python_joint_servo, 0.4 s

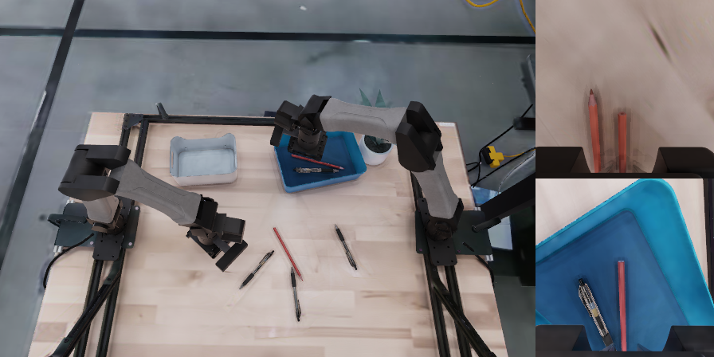R joints -32 128 104 -64 9 -12, 221 -131 59, 15 -6 -99, 95 -28 16, 24. L joints -6 103 54 -43 0 33, -13 215 12, 1 3 -100, -75 66 1, 20. Camera -309 47 1031, 42 -2 -91, 1 -100 3
right.servo_j([-0.560, 2.238, 1.808, -1.118, 0.162, -0.209])
right.gripper.move(0.024)
left.servo_j([-0.104, 1.794, 0.950, -0.753, -0.001, 0.571])
left.gripper.move(0.020)

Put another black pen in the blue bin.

right.servo_j([-0.463, 2.056, 1.825, -1.282, 0.180, -0.373])
left.servo_j([-0.097, 1.682, 0.935, -0.744, 0.000, 0.578])
left.gripper.move(0.021)
